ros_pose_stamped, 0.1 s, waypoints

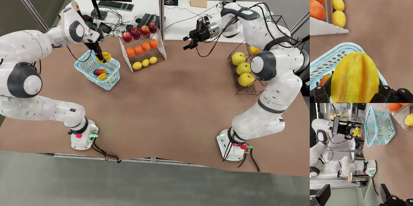R 507 -140 393, -42 88 -24, 18 -18 -97, 89. L 438 406 294, 0 -28 -96, -90 -42 13, 75. Camera -286 2 1112, 44 2 -90, 7 -100 1
right_pose: {position: {x: 0.5071, y: -0.1398, z: 0.3932}, orientation: {x: -0.761, y: -0.204, z: 0.111, w: 0.605}}
right_gripper: {position: 0.0891}
left_pose: {position: {x: 0.4385, y: 0.4065, z: 0.2941}, orientation: {x: 0.839, y: -0.525, z: 0.074, w: 0.121}}
left_gripper: {position: 0.0750}

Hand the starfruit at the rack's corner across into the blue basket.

right_pose: {position: {x: 0.5056, y: -0.1672, z: 0.3985}, orientation: {x: -0.764, y: -0.202, z: 0.109, w: 0.603}}
right_gripper: {position: 0.0893}
left_pose: {position: {x: 0.4290, y: 0.4811, z: 0.2795}, orientation: {x: 0.838, y: -0.529, z: 0.079, w: 0.106}}
left_gripper: {position: 0.0346}
